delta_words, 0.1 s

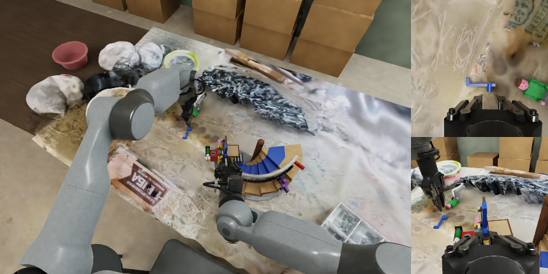R 74 814 419, -2 50 87, 100 5 0, 12. L -71 888 624, 3 100 1, 15 -2 99, 25. Camera 949, 0 85 53, 100 0 0

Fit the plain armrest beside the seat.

R right 0 tipaway 0 close 12 L right 1 down 1 tipaway 0 close 1
